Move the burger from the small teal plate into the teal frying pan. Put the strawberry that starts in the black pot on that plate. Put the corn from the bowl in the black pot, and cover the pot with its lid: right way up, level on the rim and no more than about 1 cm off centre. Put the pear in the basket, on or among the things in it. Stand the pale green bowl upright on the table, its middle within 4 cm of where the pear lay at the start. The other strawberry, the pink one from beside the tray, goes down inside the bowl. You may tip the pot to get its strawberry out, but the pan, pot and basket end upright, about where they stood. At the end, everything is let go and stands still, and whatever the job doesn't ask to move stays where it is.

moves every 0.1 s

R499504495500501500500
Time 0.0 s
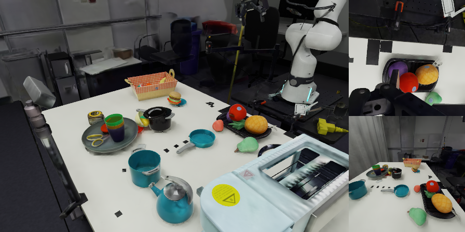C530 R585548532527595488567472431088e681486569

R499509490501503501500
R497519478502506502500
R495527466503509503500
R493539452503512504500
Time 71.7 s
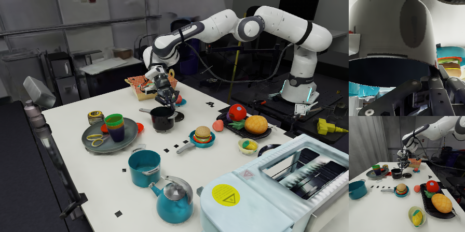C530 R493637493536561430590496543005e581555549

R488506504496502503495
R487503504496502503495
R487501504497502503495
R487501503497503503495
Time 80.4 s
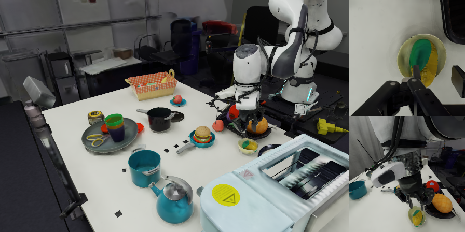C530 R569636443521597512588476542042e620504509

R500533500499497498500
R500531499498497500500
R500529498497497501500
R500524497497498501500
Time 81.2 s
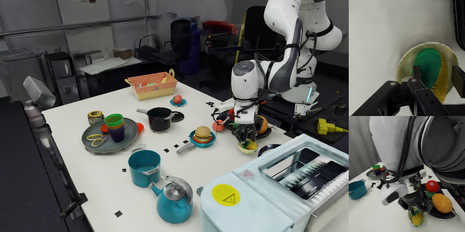C530 R571649444523596514587473542042e615509505

R501515499497498502500
R501512499497498502500
R500509498497498502500
R500506498497498501500
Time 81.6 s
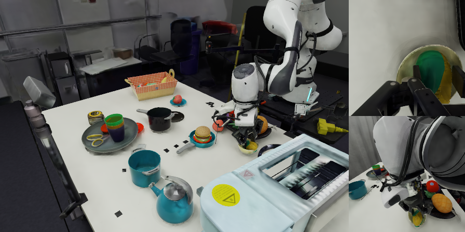C530 R571651444523596514587473542042e615510505

R499504497497498501500
R499504497497498501500
R499504497497498501500
R500504498497498501500
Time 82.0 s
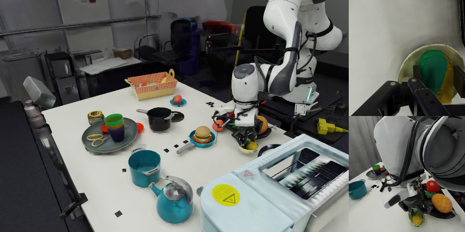C530 R571652444522597513586474543042e615510505

R501503499
hold
hold
hold
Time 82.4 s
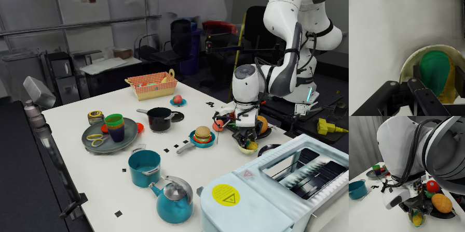C530 R571653444521597512586476545042e615510505

hold
hold
hold
hold
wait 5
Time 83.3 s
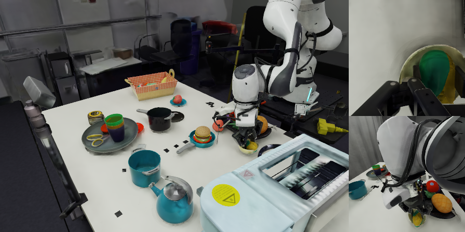C530 R571652444522597511586476545042e615510505

hold
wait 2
R500499500500501500460
R500499500500501500460
R500499500500500500461
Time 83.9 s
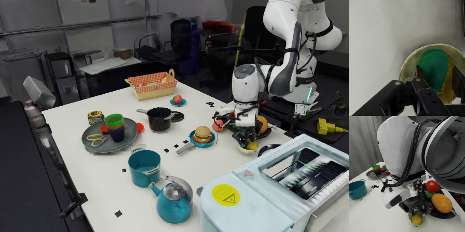C530 R571652443522597511586476545035e615510505

R500499501500500500465
R500499501500500500465
R500499501500500500465
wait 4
R500492501
R500485500
R499473500
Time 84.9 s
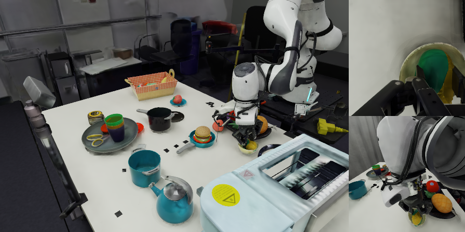C530 R571650443521597510586476544034e615509506

R499463501
R493457506
R488455510
R473456519
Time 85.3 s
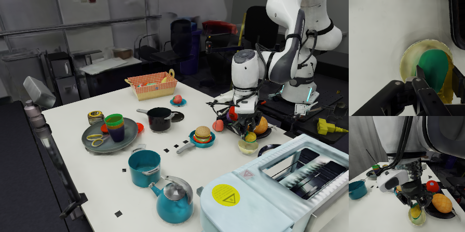C530 R568639444520597510587477545034e618504509

R460457525
R443463532501503500490
R431469535500507501490
R424481537500511502490
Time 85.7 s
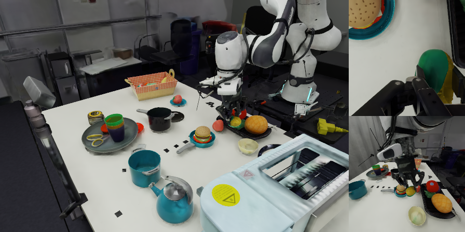C530 R551627454519598508589480541034e617502515

R422490537499514503490
R420497535499515503490
R419503533498515503490
R417505532498515503490
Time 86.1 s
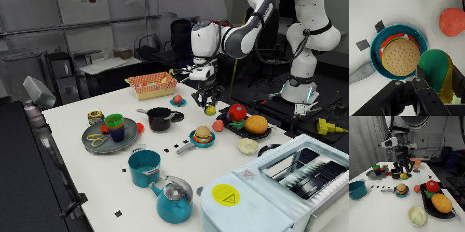C530 R529623468514599503595486527034e612504520

R416507531498516503490
R414507531498516503490
R414506531498516503490
R414506530499516503490
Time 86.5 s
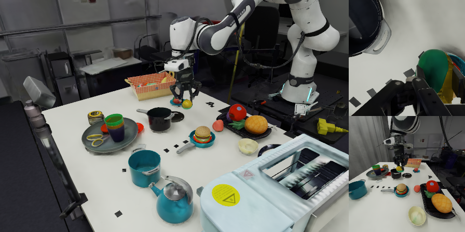C530 R505622480508600497599492511034e603511523

R414507529499516503490
R423508525499515502490
R431510520499515502490
R446515513500512501490
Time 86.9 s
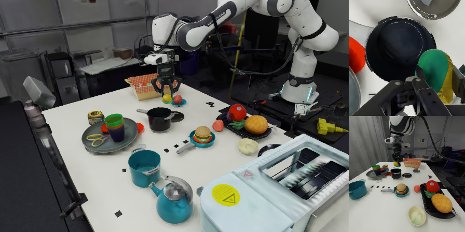C530 R484621490504600493600496497034e594523525

R458519507500510501490
R472530501501507500490
R481540499501504499490
R489546497502503499490
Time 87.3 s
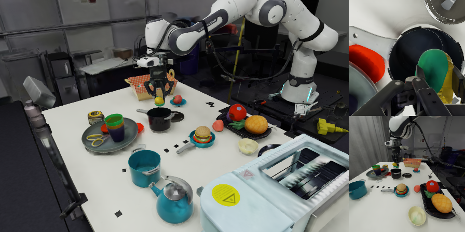C530 R477627493502600492600497492034e589532526

R494549496502502499490
R495543495
R495537495
R495531494
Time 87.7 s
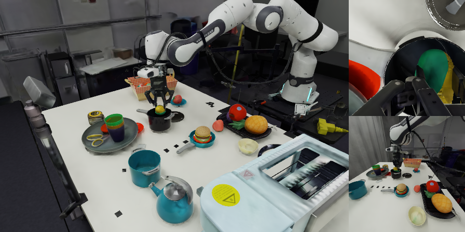C530 R478638493504600492600495491034e587538526

R495528493
R496527493
R497527493
R497522493
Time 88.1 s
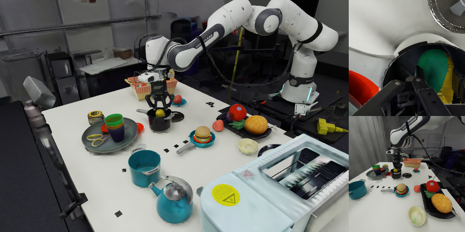C530 R478643493504600492600496491034e586540525

R497517493
R496512493
R496510494
R496508494
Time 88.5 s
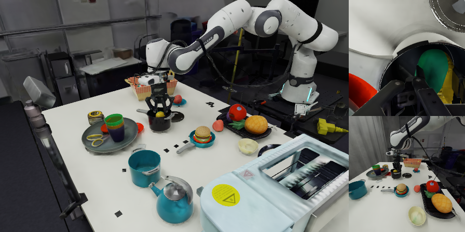C530 R478645492504600492600496491034e586542525

R496507497
R496504500
R497501502
R498499502
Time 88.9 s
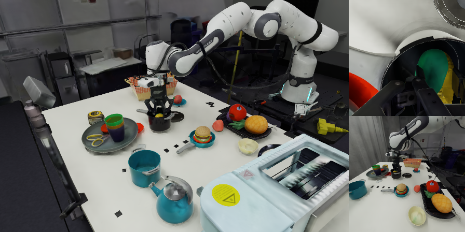C530 R477647491503600493599497490034e586544524

R500498502
R501499501
R502499501
R503500501
R503500501
R503500501
R503500501
R503500501
R503500501
R503500501
R503500501
R502499501
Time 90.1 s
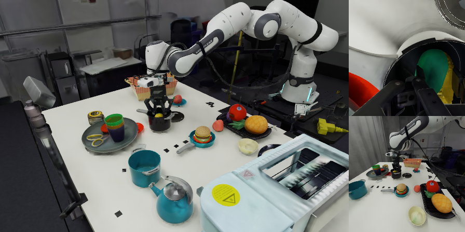C530 R477647491502600493599497490034e586544524

R502499500
R502498500
R502498500
R502498500
R501498500500500500514
R501498500500500500512
